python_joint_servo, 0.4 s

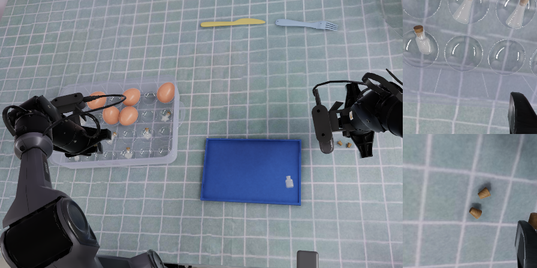R joints 32 98 -57 -7 34 -62, 320 -119 61, 27 8 -96, 95 15 28, 7. L joints 28 85 -64 -2 64 22, 263 436 100, 9 -1 -100, 16 -99 3, 23. Camera -30 7 863, 38 21 -90, 6 -98 -21
right.servo_j([0.562, 1.708, -1.004, -0.127, 0.599, -1.084])
right.gripper.move(0.007)
left.servo_j([0.480, 1.487, -1.114, -0.040, 1.123, 0.381])
left.gripper.move(0.023)

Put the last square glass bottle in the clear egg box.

right.servo_j([0.567, 1.620, -0.885, -0.191, 0.431, -1.158])
right.gripper.move(0.002)
left.servo_j([0.270, 1.384, -1.000, 0.009, 1.111, 0.115])
left.gripper.move(0.022)
